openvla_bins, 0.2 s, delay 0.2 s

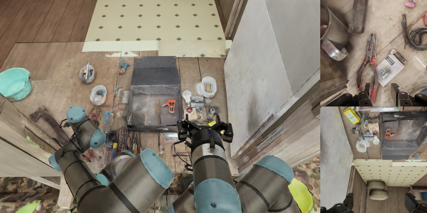R 128 33 594, 10 -46 88, -100 -4 9, 87. L -403 195 1059, -16 54 83, 64 -58 50, 39. Camera 1086, -1 -54 -84

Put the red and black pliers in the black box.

128 128 128 128 128 128 254 128 128 128 128 128 128 113
